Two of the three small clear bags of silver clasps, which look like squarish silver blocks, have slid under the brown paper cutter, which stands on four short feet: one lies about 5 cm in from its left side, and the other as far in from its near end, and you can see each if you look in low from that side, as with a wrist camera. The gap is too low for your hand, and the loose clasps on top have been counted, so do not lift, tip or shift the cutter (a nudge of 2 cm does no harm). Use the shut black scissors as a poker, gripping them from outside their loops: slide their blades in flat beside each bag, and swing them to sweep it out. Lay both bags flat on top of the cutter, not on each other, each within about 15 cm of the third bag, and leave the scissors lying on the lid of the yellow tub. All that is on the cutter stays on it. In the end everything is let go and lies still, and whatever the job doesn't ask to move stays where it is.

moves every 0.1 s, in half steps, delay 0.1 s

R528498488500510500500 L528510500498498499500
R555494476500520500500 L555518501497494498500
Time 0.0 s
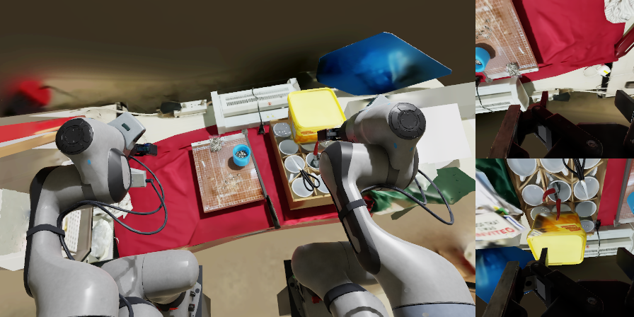C559 R575675378497586551400500493088e572637226 L422681365495589545400497494088e450636219

R583492465500528500500 L581526503493492496500
R574492464501526498500 L575520502495494497500
R581488456501528498500 L580522502493494496500
R581486452501530498500 L582524501493492496500
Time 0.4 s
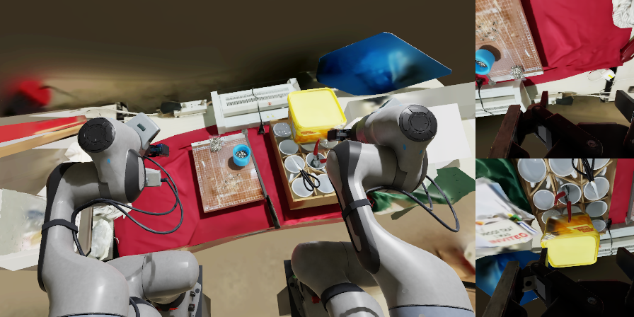C559 R583675376501586550400499503088e567638225 L430684365494590542400497492088e450636219

R591486446501534498500 L591528502492492493500
R571486453501526498500 L573524501493494496500
R573486454502528497500 L575524502491494495500
R576486452501530498500 L580526502492492493500
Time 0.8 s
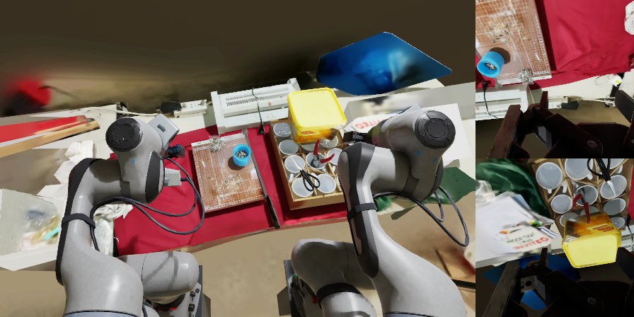C559 R595674371508586550401499517088e561640223 L441687365493591540401497489088e450635219

R587486449499532497500 L593530503491490492500
R572486456499526497500 L575524502491492495500
R574484455499528497500 L579524504491494495500
R578482453501530498500 L582522506491492492500
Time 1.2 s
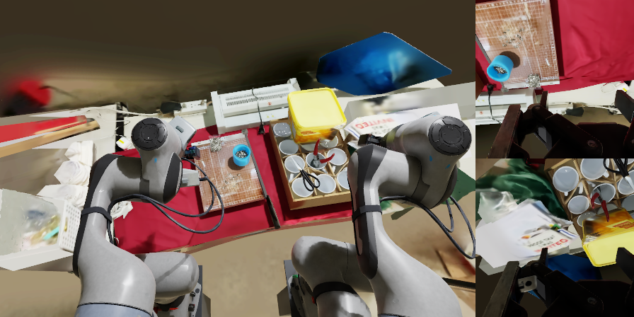C559 R605674366514586548404500529088e555641223 L452692365492593537401498485088e450633221

R587480449499534497500 L594522508491492492500
R572482456499526497500 L577514510492494493500
R574482455499528497500 L583516513491494495500
R579484455498530499500 L587518513492492493500
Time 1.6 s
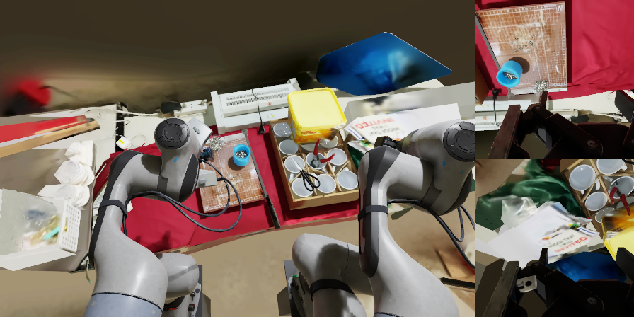C559 R616672361521586547409500542088e550641225 L462695365492594534402499482088e450631224

R590484452498534499500 L599522513491490492500
R575486462498528499500 L583516513492494493500
R552488474497518498500 L585518512492494493500
R529490489497510498500 L591520513491492492500
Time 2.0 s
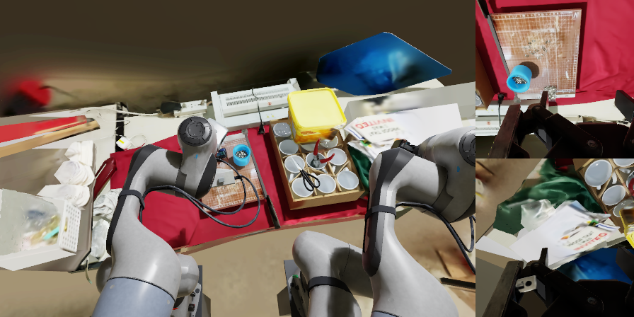C559 R626671355527586544415499553088e546641226 L472699365492595530402499478088e452627228

R518492497497506498500 L604524511491490492500
R515492497497506498500 L585518509492494493500
R514492496497506498500 L586520510492494493500
R514490496497506498500 L591520511492492491500
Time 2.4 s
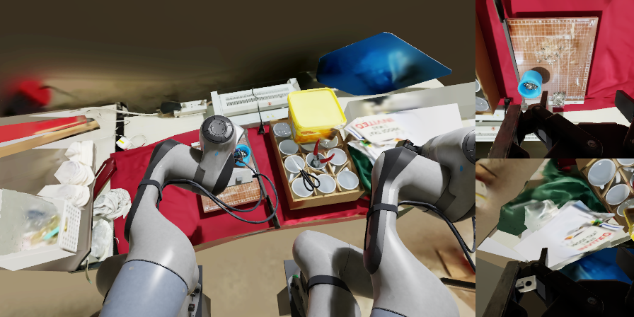C559 R627671354527586543416499554088e546640227 L483702365492596527403499475088e453623234

R511492497 L600524511492490491500
R506494497 L582518510492492493500
R502498497 L584520511491492492500
L587520513491492492500
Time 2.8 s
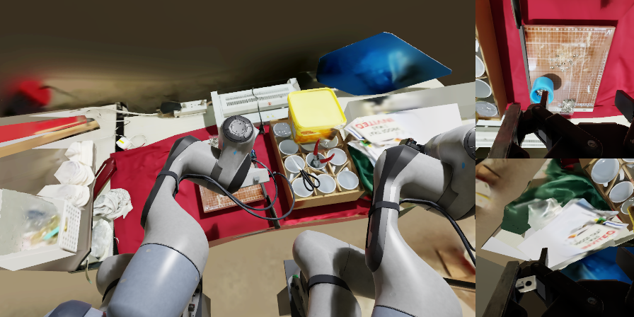C559 R629670354529586542417500556088e546639228 L495706365492597524404500472088e455620240

L597524516491490492500
L577518514492492493500
Re506506494 L582520515491492492500
Re506506494 L586520515491490492500
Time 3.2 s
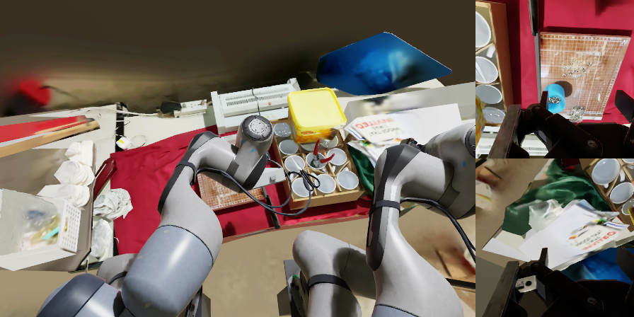C559 R629670354529586541417501556088e546639228 L507710365493598521405500469088e458616249

L597524516491490492500
R495500501 L579518515492492493500
R495500501 L581520516490492494500
R495500501 L582520517491492495500
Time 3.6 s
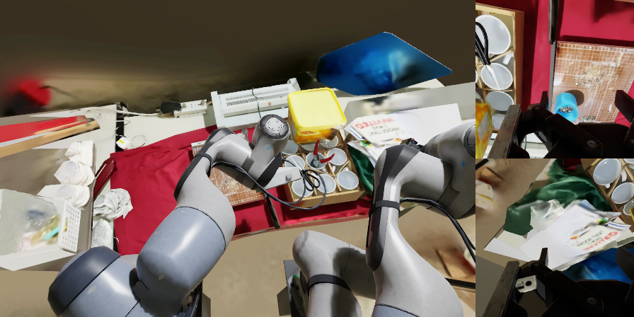C559 R629670354529586541418501557088e546639228 L517713365495598517406501465088e460614256

R496500502 L591522518490490497500
L573516517493494496500
L580518518491494495500
L581520519491492495500
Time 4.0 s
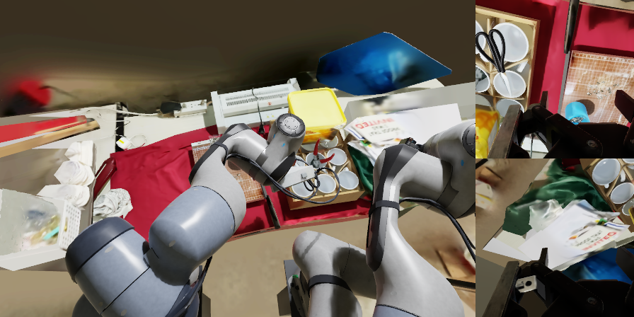C559 R629670354529586541417501556088e547639228 L527717365495599514408501462088e462612267

L594524517491490495500
L579518515491494495500
L586518515489494491500
L590520517489492491500
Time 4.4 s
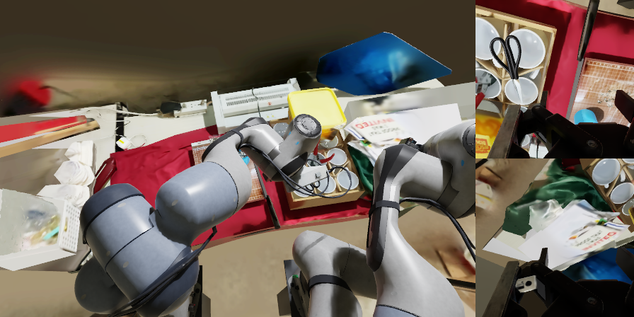C559 R629670354529586541417501556088e547639228 L537720366494599512409500459088e461611281

L600524514487490490500
L584518507484492491500
L587522501482492492500
L587526506484492495500
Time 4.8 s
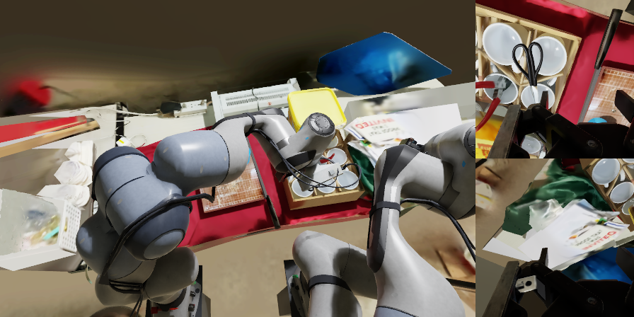C559 R629670354529586542417501556088e547639227 L549723367497600509410502455088e457614301

L595528506488492497500
L576520504491494499500
L574528503491494499500
L568534509492492498500
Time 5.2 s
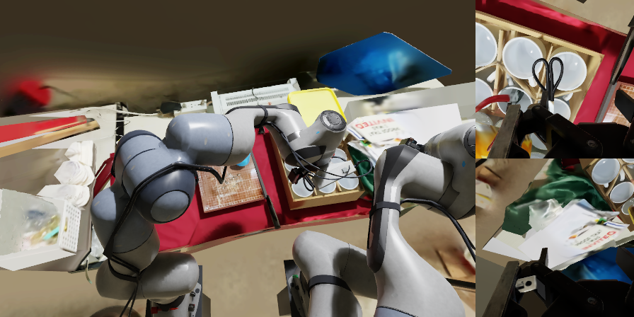C559 R629670354529586542417501556088e547639227 L560728367499600504412501453088e459620317

L566536513494492499500
L551544511496494500500
L536548509
L523546509
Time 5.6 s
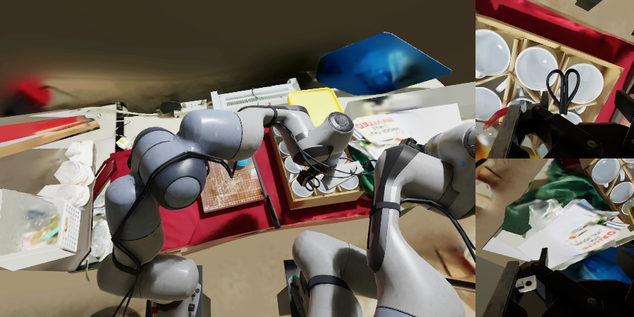C559 R629670354529586542417501556088e547639227 L568733367501600500413501450088e463626324

L516538509
L515528511
L515520511
L515518511
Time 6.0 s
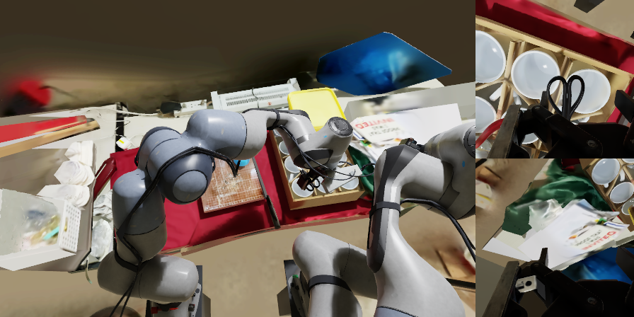C559 R629670354529586542417501556088e547639227 L568740367500600499413499450088e465629327

L516516509
L516518509
L517518507
L516514509
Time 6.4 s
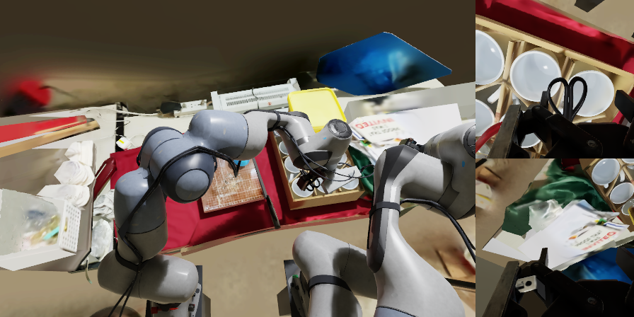C559 R629670354529586541417501556088e547639227 L569742368500600499414499450088e466630328

L514508508
L514504508
L513500510
L513500510
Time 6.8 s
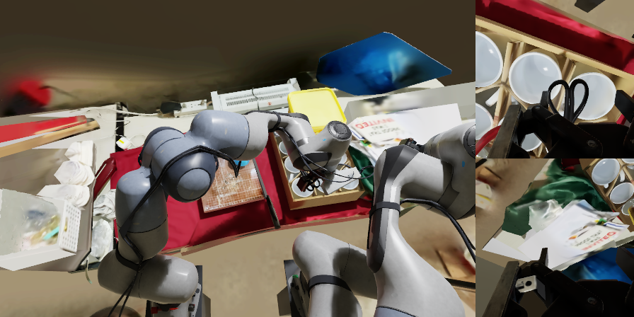C559 R629670354529586541417501556088e547639227 L569744367500600499413499450088e466631329

L513500510
L512500507
L510500503
L505502503
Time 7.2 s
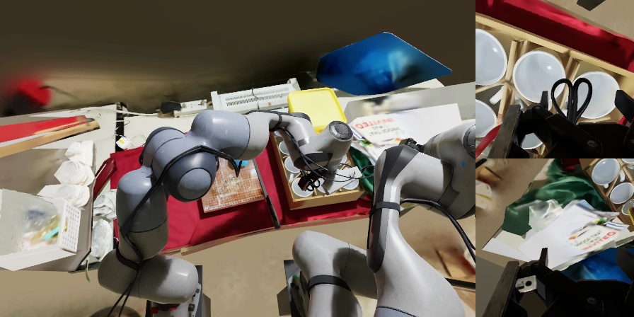C559 R629670354529586541417501556088e547639227 L570744368500600500414500449088e467631329

hold
hold
hold
L497498498
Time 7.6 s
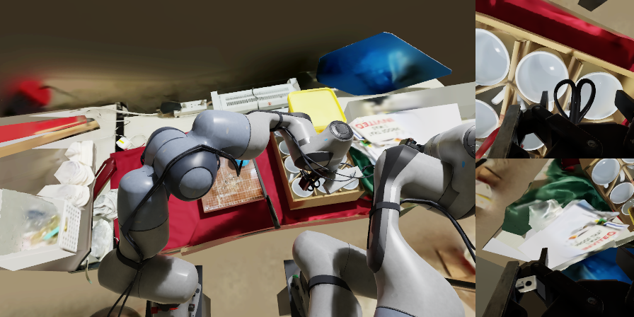C559 R629670354529586542417501556088e547639227 L571744369500600500414500449088e467632330

L497498498
L497498498
L497498498
L497498498
L497498498
L497506501499498502487
L499512502499498502487
L500518504499498502487
L501522505
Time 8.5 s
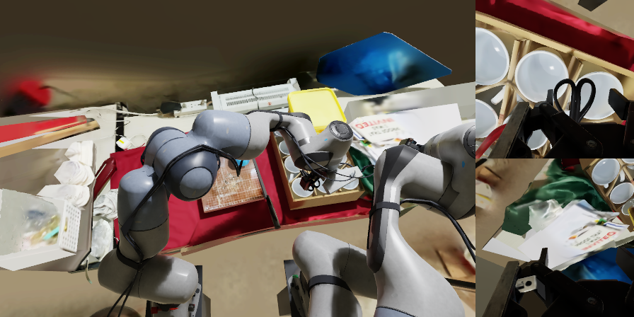C559 R629670354529586542417501556088e547639227 L571744369500600500414500449075e467632330

L504520505
L506522506
L509522505
L509520505
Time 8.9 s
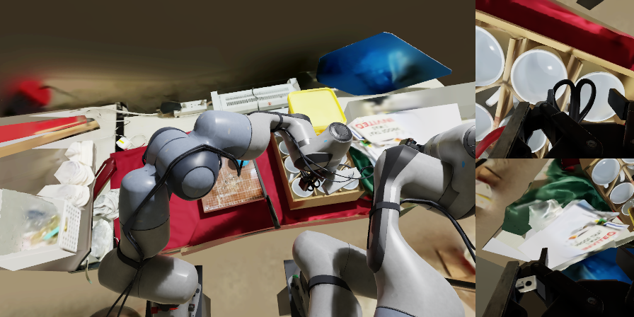C559 R629670354529586542417501556088e547639227 L570747369499600500414499449075e468633330

L509516505
L509510505
L509506505
L509504505
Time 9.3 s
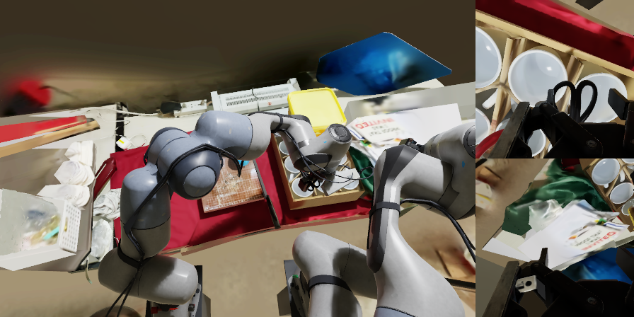C559 R629670354529586542417501556088e547639227 L570748369498600500414499449075e469634331

L510504503501498498460
L506504501501498498460
L504504500501498498460
L500504500500500500460
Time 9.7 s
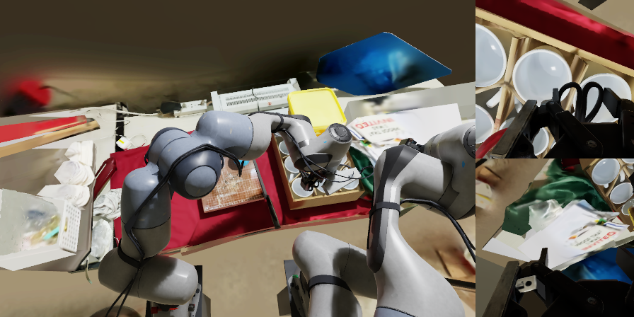C559 R629670354529586542417501556088e547639227 L571749370500600500415500448062e469634331

L498504499500500500460
L498504499500500500460
L498504499
L498504499
L498504499
L498504499
L498504499
L498504499
L498504499
L498504499
L498504499
L498504499
L498504499
L498504499
L498504499
L498504499
L498504499
L498504499
L498504499
L491460499
L482416499
L459398504505508499490
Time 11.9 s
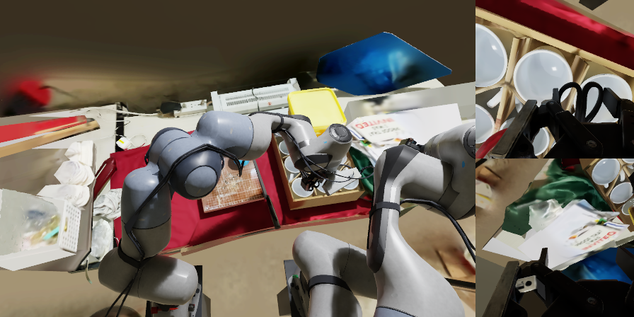C559 R629670354529586542417501556088e547639227 L571748370500600500415500448062e468633331

L431384508511516497490
L398400508518524497490
L375426504524528498490
L376452498523526500490
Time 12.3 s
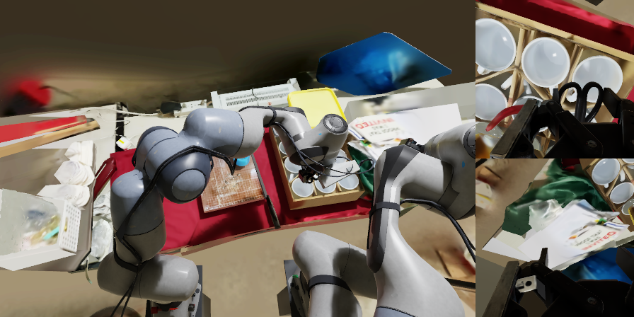C559 R629670354529586542417501556088e547639227 L568737374505600505412507454062e463627326

L371468495524526502490
L372474498525528501490
L383476499525526501490
L374478506529526503490
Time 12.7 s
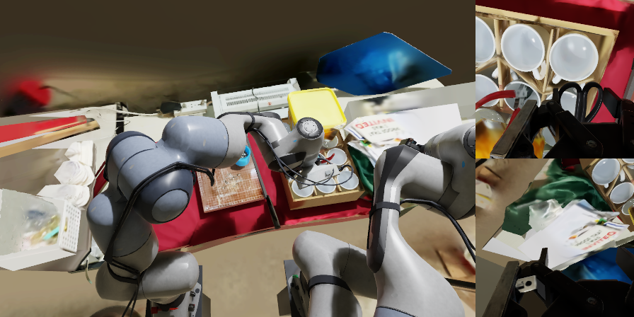C559 R629670354529586542417501556088e547639227 L555734375512598513407516468062e456618313

L369478510532526505490
L376478512531522506490
L371478516535522507490
L371476520536522505490
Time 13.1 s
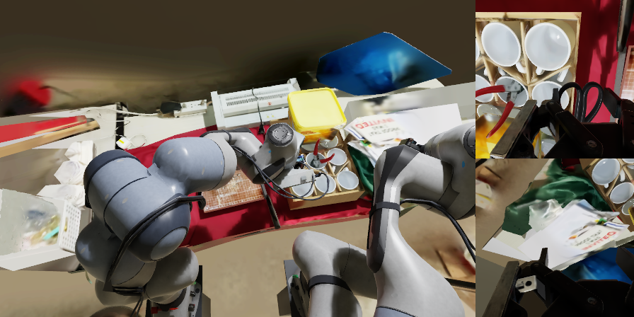C559 R629670354529586542417501556088e547639227 L542734377519596520404523483062e456612296

L383474518533522503490
L384472517532524500490
L388470514531524499490
L397470510529524498490
